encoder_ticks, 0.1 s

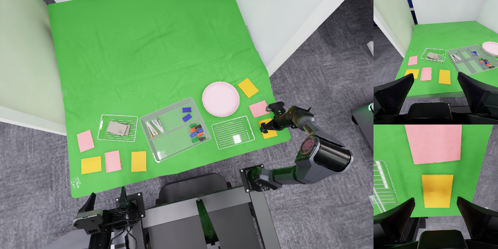R joints -37 101 -45 -2 38 -38, 208 -472 41, -1 0 -100, 1 -100 0, 94. L joints -1 -1 -27 -1 64 1, 108 298 252, 86 -3 -52, -5 -100 -3, 100. Camera 142 -2 884, 22 -6 -97, -24 -97 0
1623,3194,1533,2030,2480,1617,94,2038,2038,1741,2039,2773,2057,100

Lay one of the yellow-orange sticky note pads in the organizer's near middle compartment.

1618,3202,1536,2034,2471,1621,95,2038,2038,1741,2039,2773,2057,100
